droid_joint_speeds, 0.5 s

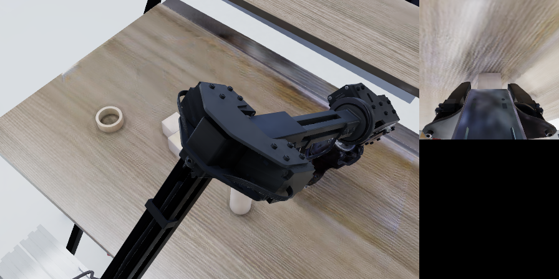R joints -13 41 -9 23 77 44, 372 -24 26, -19 43 -88, -91 -40 0, 48. Camera 15 -153 602, 45 36 -82, 63 -78 0

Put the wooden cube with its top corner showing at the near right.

[0.17, -0.38, 0.13, -0.12, 0.02, 0.56, 0.00]
